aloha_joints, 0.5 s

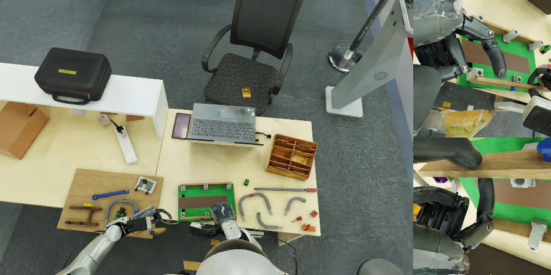R joints -19 4 46 -85 75 26 32, 326 7 68, 14 9 -99, 92 35 16, 8, tips 30 116 121, 18 131 130, 2 107 74, -19 110 78, -39 109 74. L joints -11 45 -32 -96 12 -22 -23, 264 197 183, -38 -87 -32, -93 34 16, 39, tips 55 -108 117, 60 -153 130, 28 -105 68, 7 -114 72, -12 -119 68. Camera 74 43 1320, 46 1 -89, 5 -100 1
[-0.198, 0.784, -0.564, -1.677, 0.209, -0.383, -0.398, 0.40, 0.055, -0.108, 0.117, 0.060, -0.153, 0.130, 0.028, -0.105, 0.068, 0.007, -0.114, 0.072, -0.012, -0.119, 0.068, -0.330, 0.078, 0.811, -1.486, 1.305, 0.461, 0.555, 0.08, 0.030, 0.116, 0.121, 0.018, 0.131, 0.130, 0.002, 0.107, 0.074, -0.019, 0.110, 0.078, -0.039, 0.109, 0.074]

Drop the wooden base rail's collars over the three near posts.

[-0.198, 0.784, -0.564, -1.677, 0.209, -0.383, -0.398, 0.45, 0.055, -0.108, 0.117, 0.060, -0.153, 0.130, 0.028, -0.105, 0.068, 0.007, -0.114, 0.072, -0.012, -0.119, 0.068, -0.331, 0.077, 0.815, -1.426, 1.313, 0.402, 0.540, 0.00, 0.030, 0.116, 0.121, 0.018, 0.130, 0.130, 0.002, 0.107, 0.074, -0.019, 0.110, 0.078, -0.039, 0.109, 0.074]
